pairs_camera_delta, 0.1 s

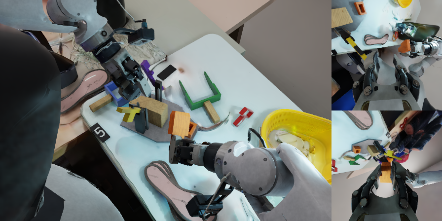R 26 82 786, -59 -6 80, -79 -12 -60, 24. L -52 -40 836, 59 72 37, 58 -6 -81, 38. Camera 986, 0 -54 -84

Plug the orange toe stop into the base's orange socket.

R: position x=+0 y=+0 z=+0 grip=-24 | L: position x=+33 y=-7 z=-34 rotation rx=-3.0 ry=+0.0 rz=+10.2 grip=+1
